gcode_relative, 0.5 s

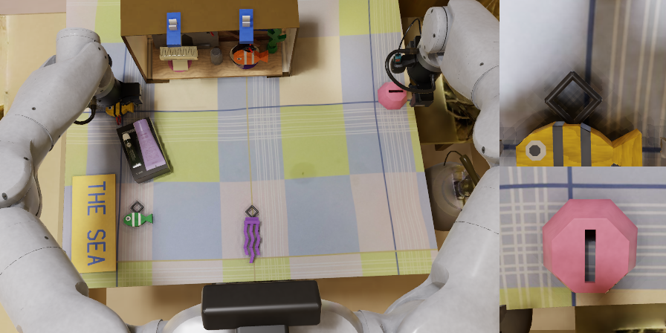R 490 -362 70, 0 0 -100, 100 -4 0, 81. L 483 292 21, 0 -2 -100, 3 -100 2, 80. Camera 91 11 1116, 22 -1 -98, -5 -100 0

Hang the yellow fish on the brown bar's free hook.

T1 G91 G1 X0.0 Y0.0 Z0.0 A0.0 B0.0 C0.0 S82.5
T2 G91 G1 X0.3 Y-0.3 Z-3.6 A-0.3 B0.0 C0.5 S21.1
